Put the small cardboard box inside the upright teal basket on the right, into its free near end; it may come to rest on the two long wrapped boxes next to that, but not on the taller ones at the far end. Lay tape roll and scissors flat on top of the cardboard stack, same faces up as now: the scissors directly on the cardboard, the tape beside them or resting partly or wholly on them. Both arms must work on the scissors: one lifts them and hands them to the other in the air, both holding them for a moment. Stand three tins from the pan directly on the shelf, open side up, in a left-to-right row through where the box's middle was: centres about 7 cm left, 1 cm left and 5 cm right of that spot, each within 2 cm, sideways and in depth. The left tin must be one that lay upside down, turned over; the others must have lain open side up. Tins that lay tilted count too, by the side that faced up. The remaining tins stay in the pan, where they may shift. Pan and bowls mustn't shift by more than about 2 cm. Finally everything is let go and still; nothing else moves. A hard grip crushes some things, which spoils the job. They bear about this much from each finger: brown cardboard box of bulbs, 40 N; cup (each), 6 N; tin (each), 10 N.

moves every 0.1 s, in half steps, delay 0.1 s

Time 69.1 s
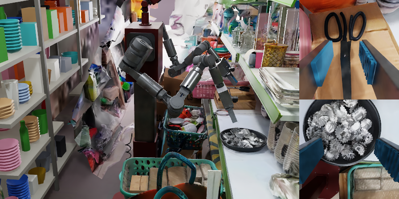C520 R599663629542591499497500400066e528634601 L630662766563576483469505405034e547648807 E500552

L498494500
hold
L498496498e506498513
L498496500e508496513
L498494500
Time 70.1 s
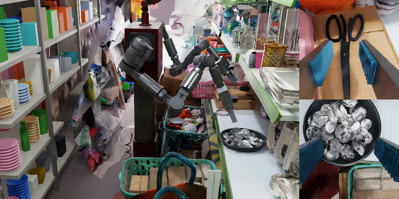C520 R599663628542591499497500400066e528635603 L629660766563576483469505405034e549647808 E500552

hold
hold
hold
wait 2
L496504484500502502500e502498498
L487510441499506508500e514486484
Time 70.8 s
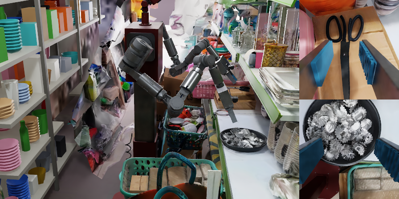C520 R599663628542591499496500400066e528636603 L629659765562576483469505405034e550646807 E500552

L474518394498510514500e531470468
L459522368500512520500e539456457
L449524369506512521500e543444451
L448524391510506519500e541440449
L453522421514500515500e531444454
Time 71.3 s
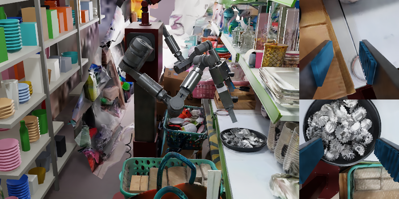C520 R599663629542591499497500400066e528636603 L619665737548586481462500407034e558637799 E500552

L464516450513498509500e524452463
L479508474508498503500e514470478
L493504491e505488491
hold
hold
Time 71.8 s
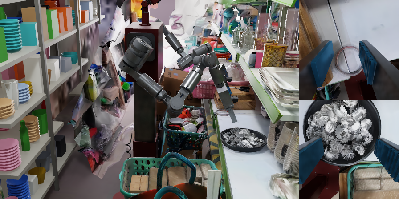C520 R599663629542591499497500400066e528636603 L613668728543589488463505407034e562628791 E500552

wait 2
L489526489501500508500e495502491
L460580468502500522500e483508472
L435614455504500532500e473514457
L441594462503498526500e476510462
L472542483501498510500e488504483
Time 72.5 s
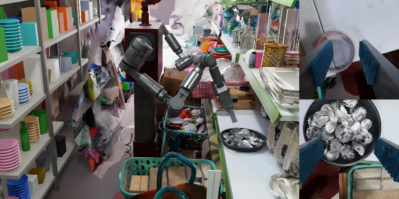C520 R599663629542591499497500400066e528636603 L604684722529595490463502407034e559629786 E500552

L494508497
hold
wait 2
L498508502506512497494
L494516505511524495494
L494520505511524495500
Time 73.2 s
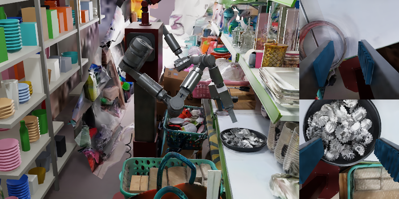C520 R599663629542591499497500400066e528636603 L601688720527596491458504409031e558630784 E500552

L494520505510520497500
L496520504506510497500e479522492
L498522502e473528491
L496514500
L498508500
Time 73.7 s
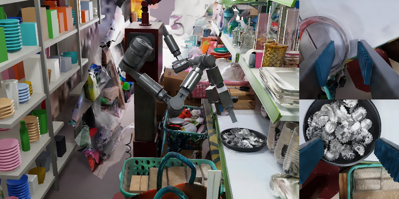C520 R599663629542591499497500400066e528636603 L600693722529596494449510415029e555633784 E500552

L500510500
L500512500
L500512500e487512495
L500506500500502500471e487510493
L498502498498500502471
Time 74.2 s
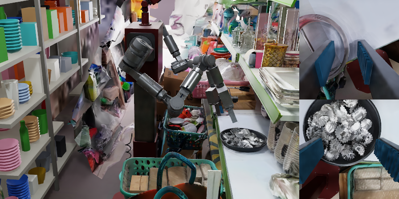C520 R599663629542591499497500400066e528636603 L601696722529595494448510415019e554635783 E500552

L500500500500500500492
L500500500500500500492
L500500500500500500492
L500490498
L500480498
L500476496
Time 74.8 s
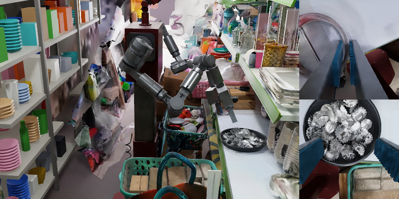C520 R599663629542591499497500400066e528636603 L601695722529596494448510415009e553635783 E500552

L500476496
L500476496
L500476496
L500488498
hold
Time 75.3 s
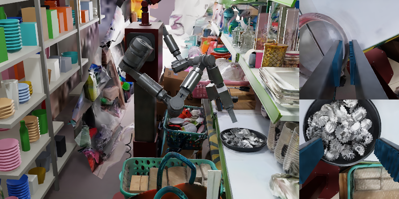C520 R599663629542591499497500400066e528636603 L600689721529596494448510415009e554632782 E500552

hold
hold
L516468500496502496492e513488507
L546398499489510489492e538464520
L563346501486516483492e556444530
L547368503488514483492e545450525
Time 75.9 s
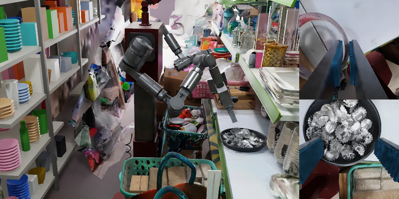C520 R599663629542591499497500400066e528636603 L606674720533594487444508417009e558629784 E500552

L521440504495506492492e520478514
L504490502
hold
hold
hold
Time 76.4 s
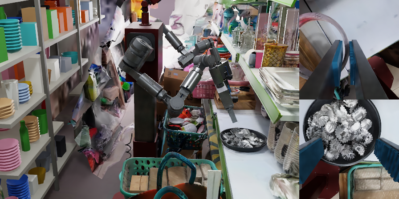C520 R599663629542591499497500400066e528636603 L610662721537591482441508419009e564623788 E500552

L504498534502496504492e508500517
L508488608510488513492e522494554
L512476662516484516492e533488577
L509474636513486513492e525486566
L503488560507494505492e511492529
L499498512
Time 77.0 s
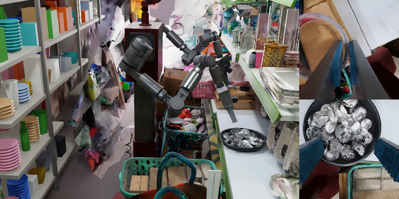C520 R599663629542591499497500400066e528636603 L612658746529596493448510415009e568621799 E500552

hold
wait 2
L500512500
L500522500
L500528500
L500528500
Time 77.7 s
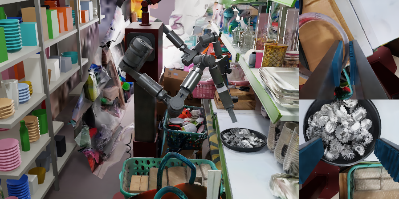C520 R599663629542591499497500400066e528636603 L611660747529596493448510415009e568622800 E500552

L500526502
L500526502
L500516500
L500510500
L500510500
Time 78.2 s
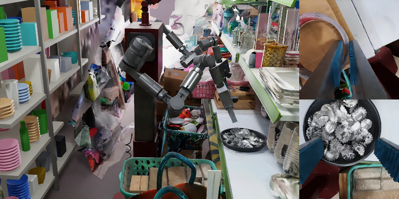C520 R599663629542591499497500400066e528636603 L611666747528596493448509415009e566625801 E500552

L500512500
L500512500
L500506502500500500518
L500502502500500500518
L500500500500500500509
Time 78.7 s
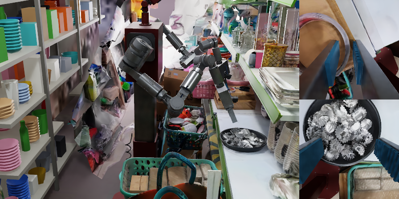C520 R599663629542591499497500400066e528636603 L611668747528596493448510415022e566626802 E500552

hold
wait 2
L500492500
L500484500
L500480498500500500536
L498480496500500500536
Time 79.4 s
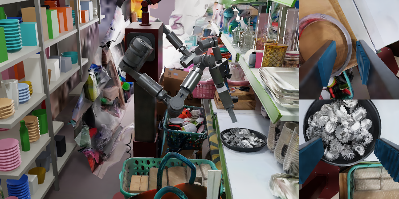C520 R599663629542591499497500400066e528636603 L612666748529596494448510415037e567625801 E500552

L498478496500500500514
L497480494
L497480494
L495480494
L496488496
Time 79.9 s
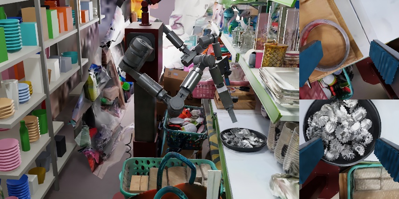C520 R599663629542591499497500400066e528636603 L611661746529596494448510415062e568623800 E500552

L498496498
hold
hold
R504502502e500498498
R515506504500492496500e497494488
R525512509499484492500e491490473
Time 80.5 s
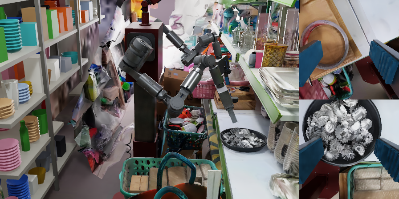C520 R599663629542591499498500400066e528635602 L611660746529596494448510415062e568622799 E500552

R530522513499480492500e486484463
R530528515499476492500e483478458
R528534513501476492500e479476452
R523540509503478492500e475476453
R517544504505480493500e473476455
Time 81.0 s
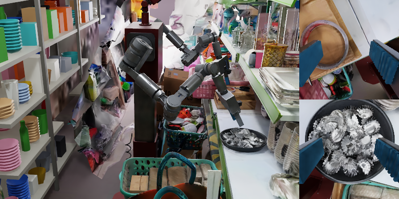C520 R607670633548587509518500402066e523631593 L611660746529596494448510415062e568622799 E500552

R510542497506484495500e473478459
R505536493506488495500e476480464
R503526492506492495500e479484474
R501516494504496498500e486492483
R500508498e495496494
